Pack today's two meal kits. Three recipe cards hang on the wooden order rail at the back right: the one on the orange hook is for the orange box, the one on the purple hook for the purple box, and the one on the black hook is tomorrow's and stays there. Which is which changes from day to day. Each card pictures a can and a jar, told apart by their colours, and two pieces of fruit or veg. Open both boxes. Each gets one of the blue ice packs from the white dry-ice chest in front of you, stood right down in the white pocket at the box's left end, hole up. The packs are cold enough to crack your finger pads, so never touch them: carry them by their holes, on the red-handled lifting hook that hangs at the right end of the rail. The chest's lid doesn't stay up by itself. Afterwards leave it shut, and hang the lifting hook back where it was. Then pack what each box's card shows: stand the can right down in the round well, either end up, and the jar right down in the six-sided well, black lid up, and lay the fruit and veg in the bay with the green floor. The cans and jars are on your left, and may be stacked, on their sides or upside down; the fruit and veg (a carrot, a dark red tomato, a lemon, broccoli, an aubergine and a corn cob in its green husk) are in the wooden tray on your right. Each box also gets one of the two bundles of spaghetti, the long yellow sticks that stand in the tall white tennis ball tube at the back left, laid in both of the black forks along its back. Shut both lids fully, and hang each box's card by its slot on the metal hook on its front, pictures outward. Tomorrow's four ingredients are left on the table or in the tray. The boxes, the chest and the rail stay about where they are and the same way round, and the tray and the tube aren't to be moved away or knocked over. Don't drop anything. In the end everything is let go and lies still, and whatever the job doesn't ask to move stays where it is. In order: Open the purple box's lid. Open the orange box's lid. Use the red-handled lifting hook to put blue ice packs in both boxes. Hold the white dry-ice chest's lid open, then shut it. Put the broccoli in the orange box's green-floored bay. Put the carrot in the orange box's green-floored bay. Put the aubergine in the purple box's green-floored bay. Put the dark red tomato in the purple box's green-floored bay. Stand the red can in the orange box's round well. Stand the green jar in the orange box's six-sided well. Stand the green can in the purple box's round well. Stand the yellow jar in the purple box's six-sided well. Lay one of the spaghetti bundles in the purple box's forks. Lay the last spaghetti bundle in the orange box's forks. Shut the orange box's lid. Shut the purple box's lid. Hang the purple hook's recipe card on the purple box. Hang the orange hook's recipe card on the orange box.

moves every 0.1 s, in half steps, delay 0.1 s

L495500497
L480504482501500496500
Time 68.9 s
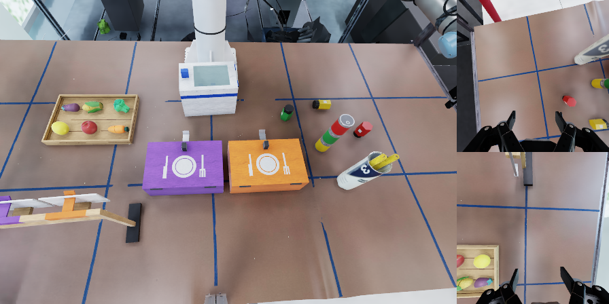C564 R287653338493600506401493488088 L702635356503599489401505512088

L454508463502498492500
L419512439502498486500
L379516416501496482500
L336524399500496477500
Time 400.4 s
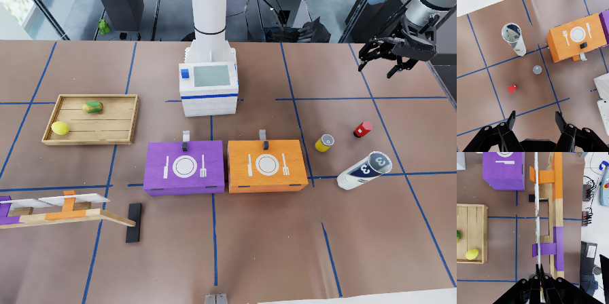C564 R365635272500600500511500401004 L624621377500600500404500528088

R500494506514500502500
R500494508520500501500
R500492506524500502497
R500490506526500503497
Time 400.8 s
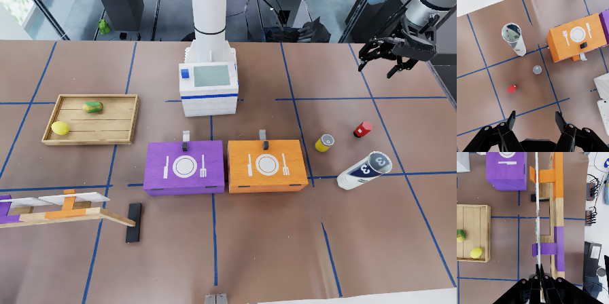C564 R365635273499600505511505401004 L624621377500600500404500528088

R501490504526500503497
R502484509520500501497
R500478515514500502497
R499474518508500500497
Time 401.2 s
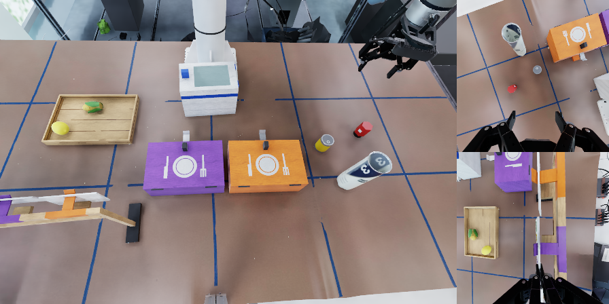C564 R365634274498599515511515402004 L624621377500600500404500528088

R498470522
R499468520
R499470520
R499470520
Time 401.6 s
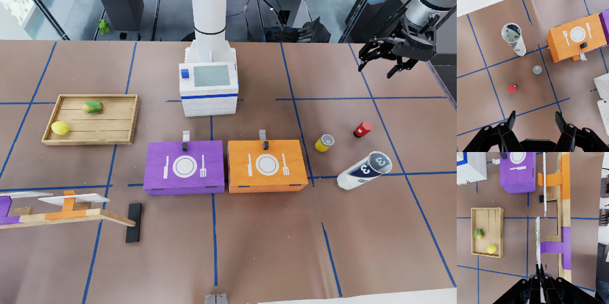C564 R365631276498598518511518402004 L624621377500600500404500528088

R500466523
R505462522
R508460523
R515458523
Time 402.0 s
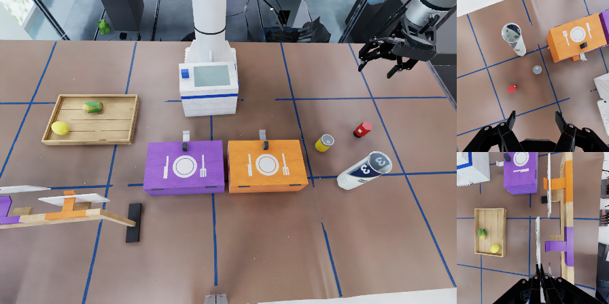C564 R365627279498598518511518402004 L624621377500600500404500528088

R519456522
R516466517
R512476509
R509484504
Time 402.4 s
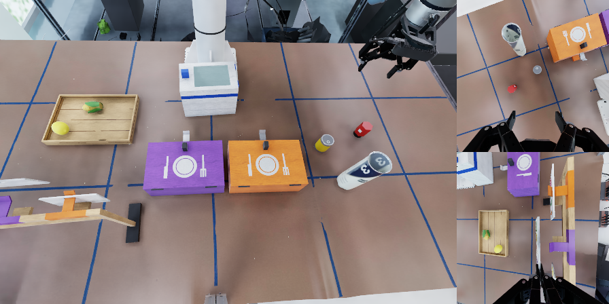C564 R367623282498598518511518402004 L624621377500600500404500528088

R506490500
R504492499
R505494497
R503496497
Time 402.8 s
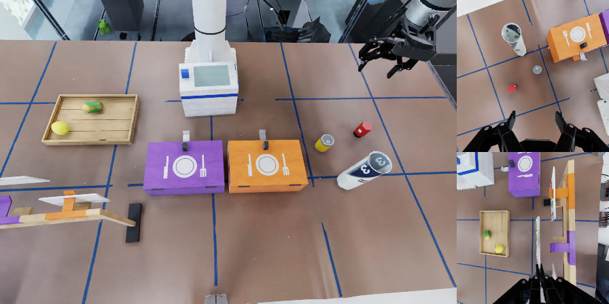C564 R367622282498598518511518402004 L624621377500600500404500528088

R502496499
hold
hold
R509506504
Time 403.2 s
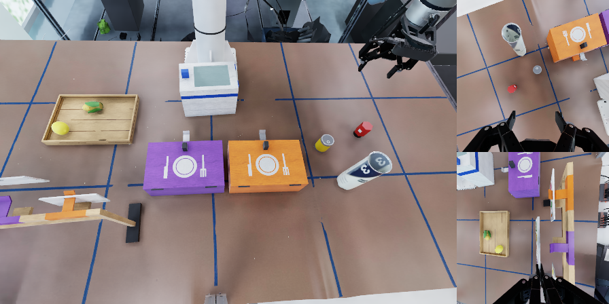C564 R368621282498598518511518402004 L624621377500600500404500528088

R538520520499500504497
R581540546497498510497
R630564580498496516497
R674584616495496519497
R711596655492496521497
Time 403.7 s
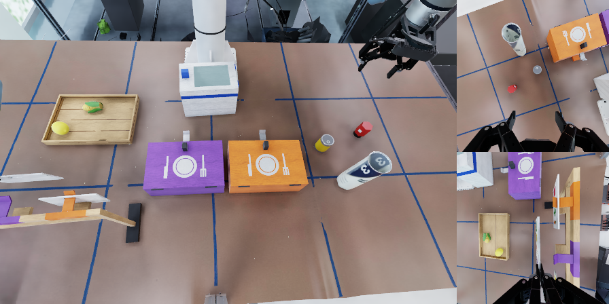C564 R376625286495598517512517402004 L624621377500600500404500528088

R672578630494496515497
R688576659491496512497
R697570686487496509497
R656554655490498506497
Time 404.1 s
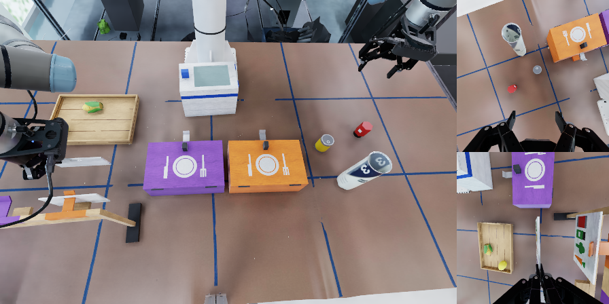C564 R400634303487598514512515402004 L624621377500600500404500528088

R668550685487498503497
R668542708486500498497
R631530669488500497497
R632522688487502493497
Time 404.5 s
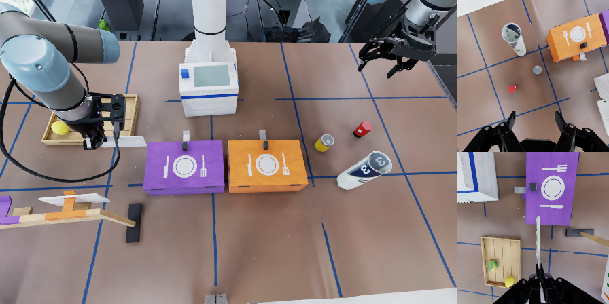C564 R421640324486599508513510401004 L624621377500600500404500528088

R623512692488504491497
R618504695491506487497
R601498680491506487497
R574494642495506488497
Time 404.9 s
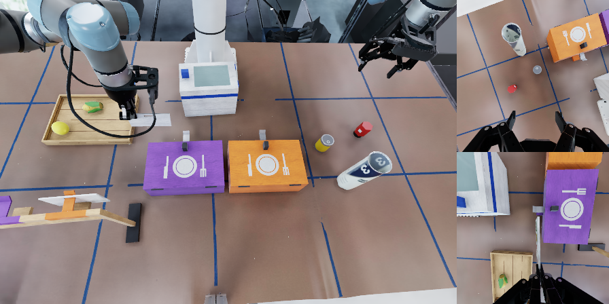C564 R436642347489599503512504401004 L624621377500600500404500528088

R547496595496504493497
R526498557
R513500530
R504502516
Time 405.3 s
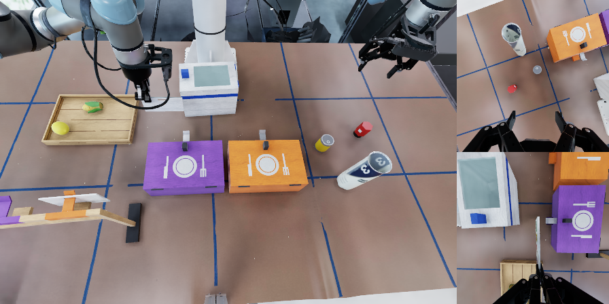C564 R444641360493600501510502401004 L624621377500600500404500528088

R500502508
R499502504
R498502501
hold
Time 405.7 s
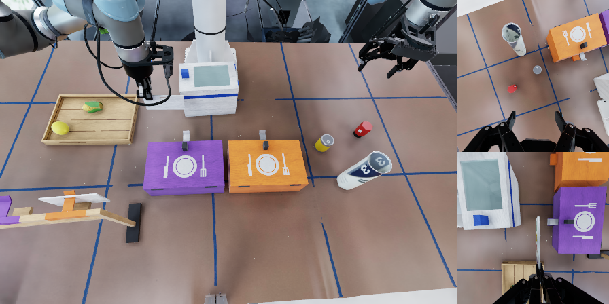C564 R444641362493600501510502401004 L624621377500600500404500528088

hold
R508516494
R529554483501500496497
R558606470500502494497
R580660463498504491497
R591696462499506489497
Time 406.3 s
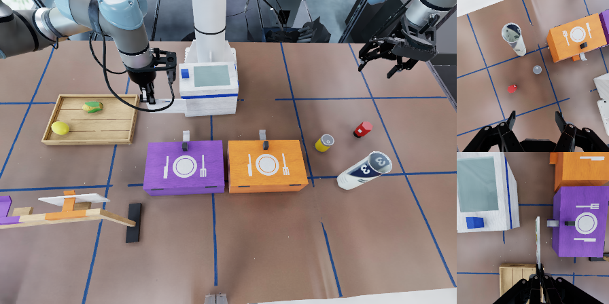C564 R447647360494600501510502400004 L624621377500600500404500528088

R585702469497506489497
R568672479499504489497
R547620488498502491497
R529572493
